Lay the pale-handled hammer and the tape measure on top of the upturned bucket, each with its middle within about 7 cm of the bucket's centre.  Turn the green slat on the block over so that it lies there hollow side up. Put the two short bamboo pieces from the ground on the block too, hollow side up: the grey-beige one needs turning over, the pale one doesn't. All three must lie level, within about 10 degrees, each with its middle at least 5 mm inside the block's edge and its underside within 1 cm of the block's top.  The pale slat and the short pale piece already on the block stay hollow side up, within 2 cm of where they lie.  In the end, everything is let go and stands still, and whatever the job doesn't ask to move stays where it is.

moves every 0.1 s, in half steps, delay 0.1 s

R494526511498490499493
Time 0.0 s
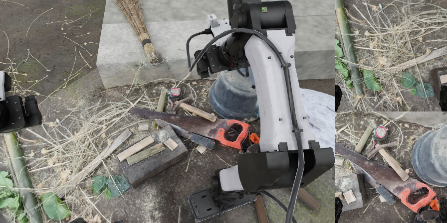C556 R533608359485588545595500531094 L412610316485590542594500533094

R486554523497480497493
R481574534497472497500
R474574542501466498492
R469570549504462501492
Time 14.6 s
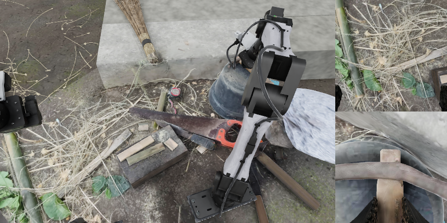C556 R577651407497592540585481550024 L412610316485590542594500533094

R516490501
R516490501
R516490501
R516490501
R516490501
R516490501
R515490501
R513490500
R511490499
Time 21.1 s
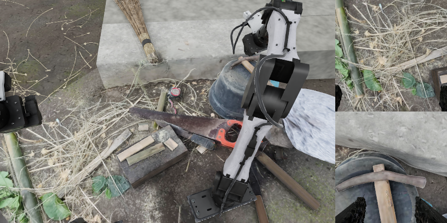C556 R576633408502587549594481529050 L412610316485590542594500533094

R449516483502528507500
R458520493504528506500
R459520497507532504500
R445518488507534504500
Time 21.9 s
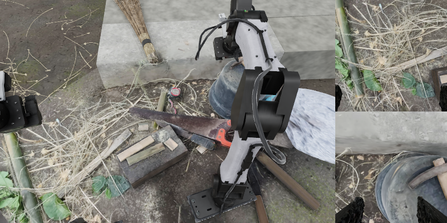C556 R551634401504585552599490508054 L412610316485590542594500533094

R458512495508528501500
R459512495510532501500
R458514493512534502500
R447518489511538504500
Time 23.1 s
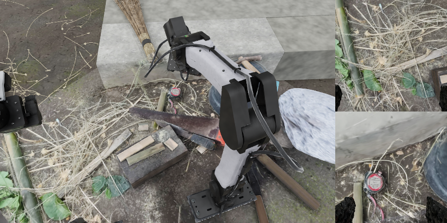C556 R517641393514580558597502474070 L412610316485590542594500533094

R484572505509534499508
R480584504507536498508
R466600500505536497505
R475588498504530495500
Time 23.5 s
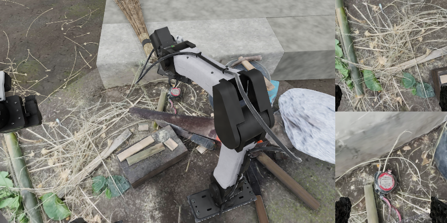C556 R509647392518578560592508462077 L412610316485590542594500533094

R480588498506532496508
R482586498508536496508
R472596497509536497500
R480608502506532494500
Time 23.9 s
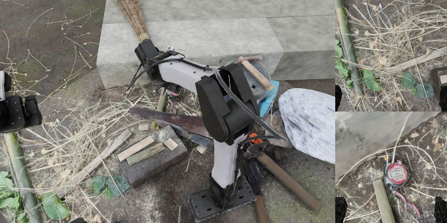C556 R501657390522577560587513452085 L412610316485590542594500533094

R494600511506528494500
R512576514507524492500
R525564521506518489500
R532558523504512489500
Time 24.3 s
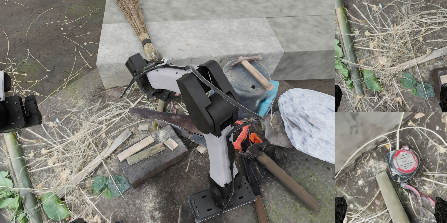C556 R497667391525577559581516444085 L412610316485590542594500533094

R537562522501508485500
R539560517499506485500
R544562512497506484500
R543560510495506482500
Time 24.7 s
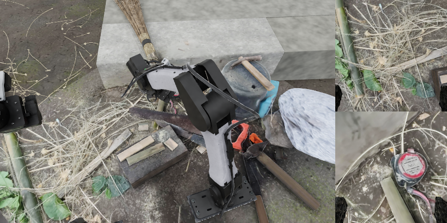C556 R497669394525575561579520442085 L412610316485590542594500533094

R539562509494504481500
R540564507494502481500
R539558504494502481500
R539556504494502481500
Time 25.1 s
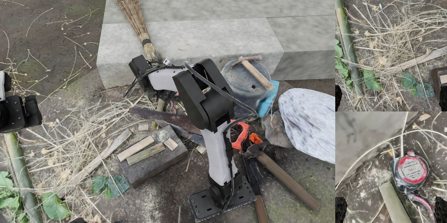C556 R498672396525575561579521442085 L412610316485590542594500533094

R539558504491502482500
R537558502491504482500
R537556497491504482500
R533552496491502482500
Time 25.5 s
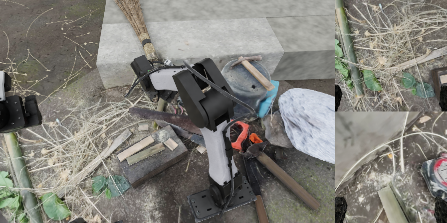C556 R499673397526574562579521442085 L412610316485590542594500533094

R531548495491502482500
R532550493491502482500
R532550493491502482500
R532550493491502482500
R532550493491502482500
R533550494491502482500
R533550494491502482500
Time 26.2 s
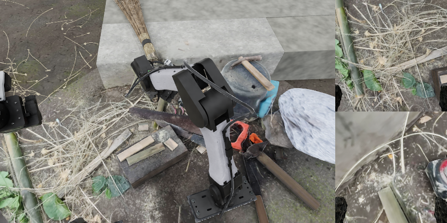C556 R499673397526574562579521442085 L412610316485590542594500533094

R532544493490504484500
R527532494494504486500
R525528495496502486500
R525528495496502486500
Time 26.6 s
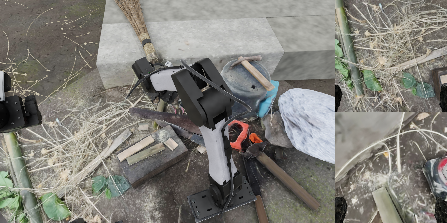C556 R500676397527575561579518442085 L412610316485590542594500533094

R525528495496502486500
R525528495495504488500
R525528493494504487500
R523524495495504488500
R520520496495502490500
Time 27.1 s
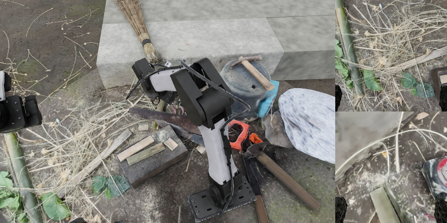C556 R500677397528575560579517442085 L412610316485590542594500533094

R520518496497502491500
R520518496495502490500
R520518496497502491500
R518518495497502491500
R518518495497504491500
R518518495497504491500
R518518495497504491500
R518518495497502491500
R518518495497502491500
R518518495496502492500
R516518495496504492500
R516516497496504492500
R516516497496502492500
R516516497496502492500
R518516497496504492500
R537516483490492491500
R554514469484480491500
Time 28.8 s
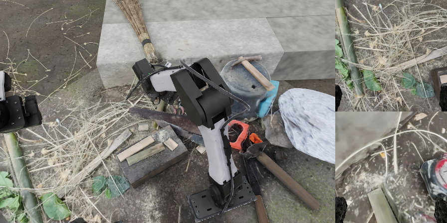C556 R501677397529575560580516442085 L412610316485590542594500533094

R568510459480470491500
R554484469485466499500
R525466487494470504500
R513472492496470507500
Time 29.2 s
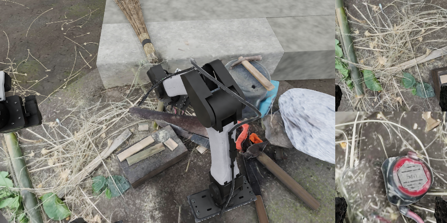C556 R513682390528580553586504449085 L412610316485590542594500533094

R509484490492470504500
R515490486491472503500
R512486489492476504500
R502484492496482505500
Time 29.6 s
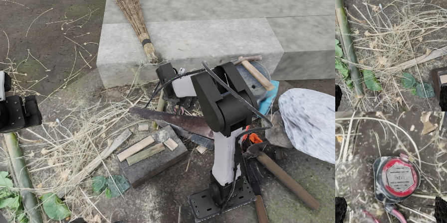C556 R516681388521583552591503459085 L412610316485590542594500533094

R501484496501486504500
R504488495501490504500
R508490496501492504500
R506490502503494505500
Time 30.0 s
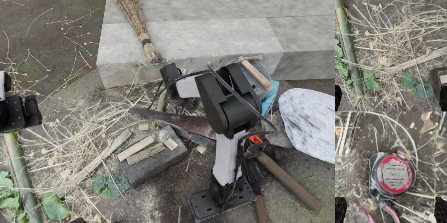C556 R518681386518584551593502464085 L412610316485590542594500533094

R502490507504496506500
R498490508504496506500
R496488507504496506500
R497488503504498506500
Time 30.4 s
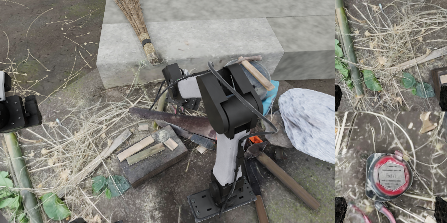C556 R518681386517584551594502465085 L412610316485590542594500533094

R497490503
R499490502
R499488502
R499488502
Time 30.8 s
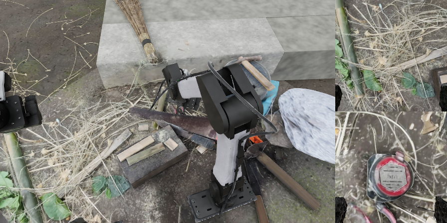C556 R518681387517584551594502465085 L412610316485590542594500533094

R499488502
R497488501
R497488501
R497488501
R497488503
R499488504
R499490504
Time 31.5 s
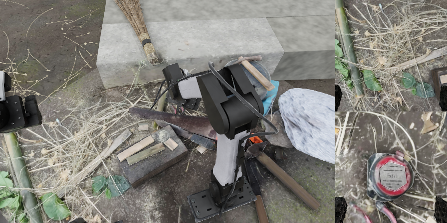C556 R518681387516584552594503466085 L412610316485590542594500533094

R499492502
R497492501
R497492501
R499492502
R499492502
R497492501
R497492501
R499492502
R497492501
R497492501
R501508511
R504522520
R504522520
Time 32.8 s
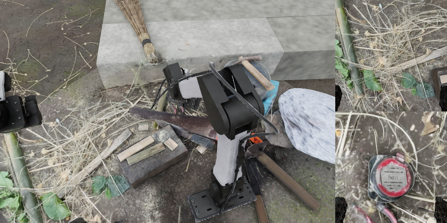C556 R518681387515584553594504465085 L412610316485590542594500533094

R504536520
R503544518
R501546517
R500538519
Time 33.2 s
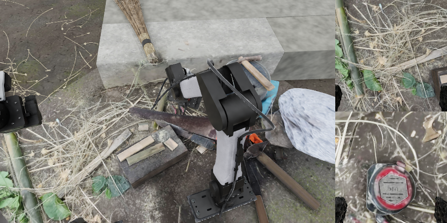C556 R520683390515583553594505465085 L412610316485590542594500533094

R498532520
R496526520
R496524520
R496522520
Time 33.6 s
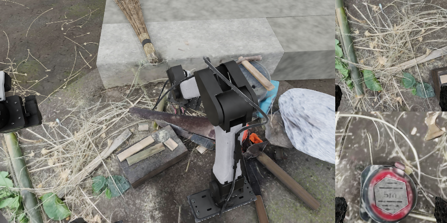C556 R520687391515584553594505465085 L412610316485590542594500533094

R498520520
R496518520
R496516520
R494516519
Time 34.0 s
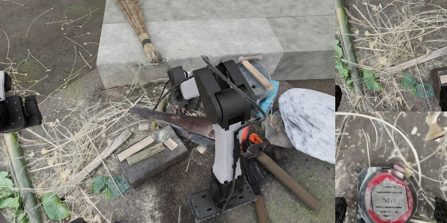C556 R521689391516584553594504465085 L412610316485590542594500533094

R494514517
R494512517
R493510515
R493510515
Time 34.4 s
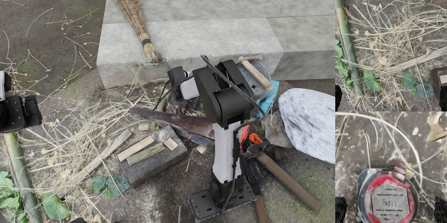C556 R521689392515584553594505465085 L412610316485590542594500533094

R493510515
R493510515
R493510515
R493510515
R494512513
R496510511
R498506506
R499502504
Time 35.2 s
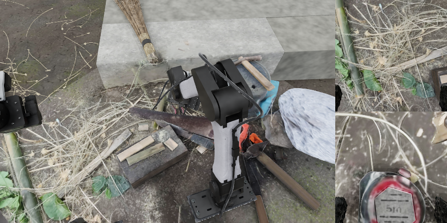C556 R520690393515584553594505466085 L412610316485590542594500533094

R499502504
R499502504
R499502504
R499502504
R499502504
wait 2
R500502500498500499460
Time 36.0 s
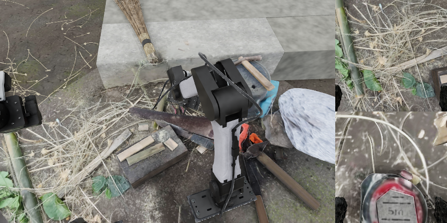C556 R520690394515584553594505466085 L412610316485590542594500533094

R500502500498500499460
R501502498498500499460
R501502498498500499460
R501502498498500499460
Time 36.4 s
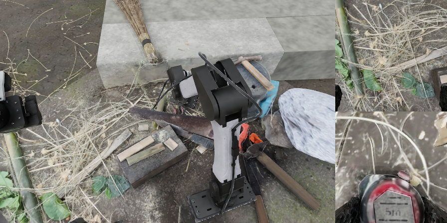C556 R520690394515584553594505466059 L412610316485590542594500533094

R501502498498500499460
R501502498
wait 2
R501502496
R501502496
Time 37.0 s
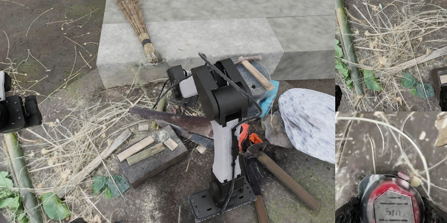C556 R520690394515584553594505466059 L412610316485590542594500533094

R501502496
R501502496
R501502496
R501502496
R501502496
R501502496
R501502496
R501502496
R502496501
R503488505
R504484514
R505482523
R506480533
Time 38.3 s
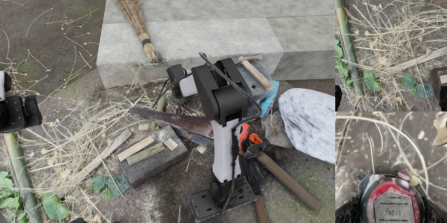C556 R520690394515585551594504466059 L412610316485590542594500533094

R505480537
R504474533
R502468528
R500456519
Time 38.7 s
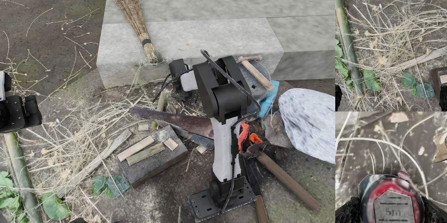C556 R521688399515585550594504465059 L412610316485590542594500533094

R499446515
R498428506
R498408499508498501490
R502374492510492501490
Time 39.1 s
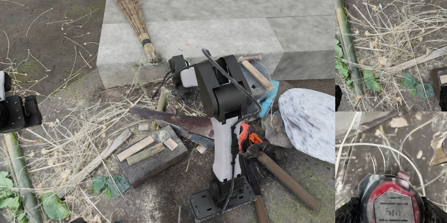C556 R522686399516587547594501466059 L412610316485590542594500533094

R505342491513486504490
R514320490515472505490
R514358496515476505490
R521366488510468503490
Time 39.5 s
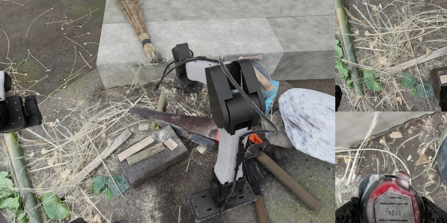C556 R523669397512586550596503472059 L412610316485590542594500533094

R521370480506460502490
R527352475506452502490
R542344480511448504490
R551352485513444504490
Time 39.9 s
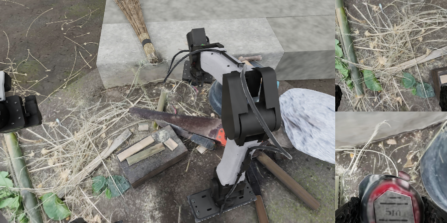C556 R529654395503587549599503487059 L412610316485590542594500533094

R561392488511444504490
R561426488508446502490
R547446490508450502490
R545454498510450503490
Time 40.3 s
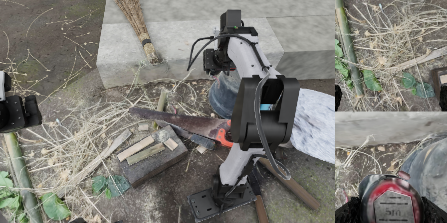C556 R544641394493587550600505506059 L412610316485590542594500533094

R548464509511452504490
R558478515509452505490
R534486511507462504490
R533488509509460505490
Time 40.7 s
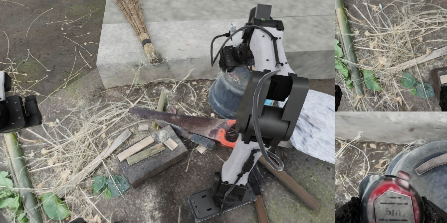C556 R557638395484586548597505522059 L412610316485590542594500533094

R535486509509454505490
R536482514510456508490
R534500511511468506490
R513516500508476507490
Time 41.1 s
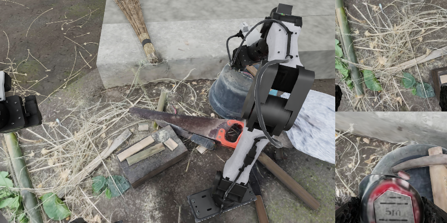C556 R567639397477586545593506537059 L412610316485590542594500533094

R490508499508482507490
R480518502508486509490
R480528502506490508490
R484530503506494508490
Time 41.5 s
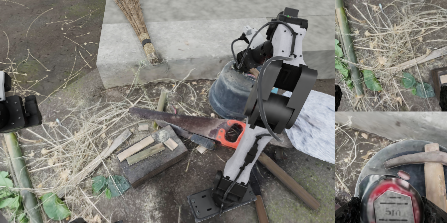C556 R568642396474586544590506543059 L412610316485590542594500533094

R486522510510494508490
R489514515513496506490
R489512515513496506490
R489508513511496506490
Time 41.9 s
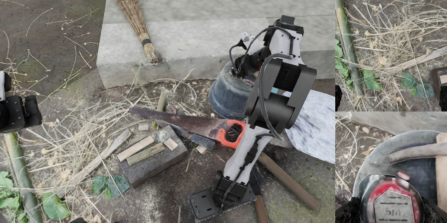C556 R568647395473587542590507543059 L412610316485590542594500533094

R489508513511496506490
R487506513511496506490
R488508511511496506490
R488504511511496506490
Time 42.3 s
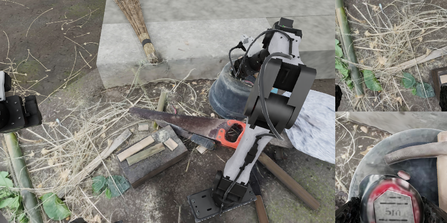C556 R568649395473586542590507543059 L412610316485590542594500533094

R488502511511496506490
R488498511511496506490
R488496511510496508490
R486494510510496508490
